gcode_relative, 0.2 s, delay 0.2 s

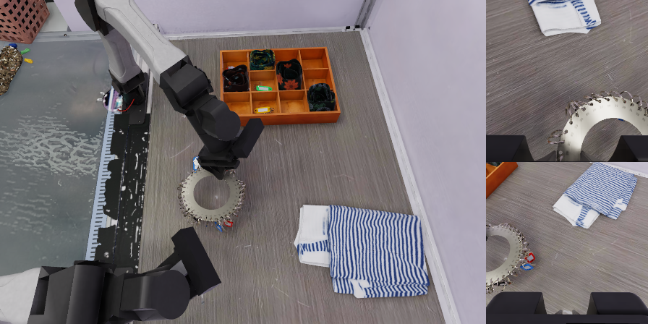R 209 -270 183, 61 32 -73, 43 -90 -4, 12. L 262 -13 104, 37 -37 -86, -47 -86 17, 26. Camera 291 -361 832, 3 45 -89, 100 -7 0

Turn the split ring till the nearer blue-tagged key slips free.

T1 G91 G1 X1.4 Y-9.3 Z2.2 A-0.8 B0.7 C-1.2 S12.1
T2 G91 G1 X1.4 Y-16.4 Z-2.3 A0.1 B-0.3 C-0.3 S0.0
